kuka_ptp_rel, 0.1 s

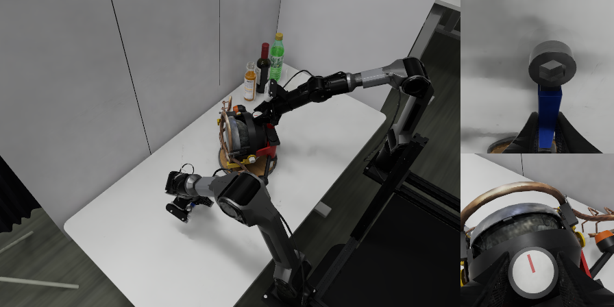R joints 35 97 -70 -9 18 8, 397 -28 224, 65 45 -62, 56 -83 -1, 42. L joints 5 117 -75 -33 53 -69, 398 257 56, 10 -43 -90, 99 13 5, 15. Camera -79 637 1054, 41 -46 -79, -74 -67 0

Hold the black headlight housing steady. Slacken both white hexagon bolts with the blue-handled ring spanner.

R: GRIP(24.7)
L: PTP_REL {A1 0.58, A2 -3.08, A3 1.82, A4 -0.51, A5 -1.15, A6 3.74}
L: GRIP(0.0)
